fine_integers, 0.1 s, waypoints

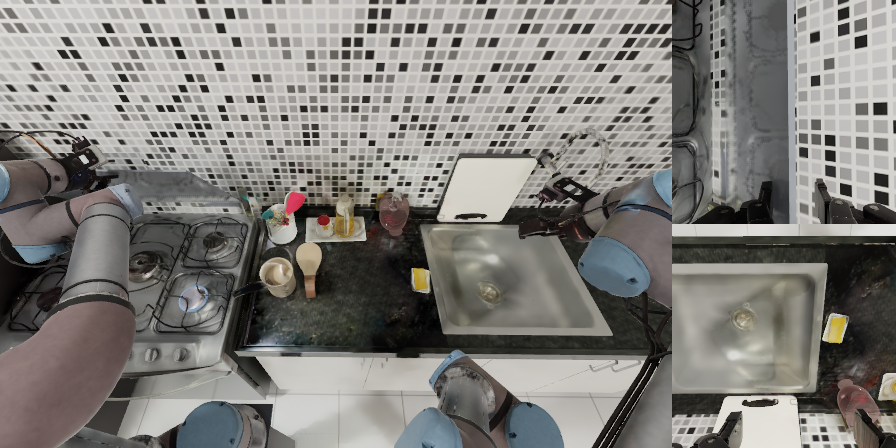R 373 -397 451, 45 0 -89, 0 100 1, 87. L 568 689 474, 82 0 -58, 58 0 82, 37. Camera -49 71 1006, 63 1 -78, 1 -100 0
37337,-39665,45125,48,26763,68,8732,56788,68881,47422,16475,16438,8558,3663

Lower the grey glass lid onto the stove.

37337,-39665,45129,47,26763,67,8742,53771,68844,45829,16440,16402,8624,3593
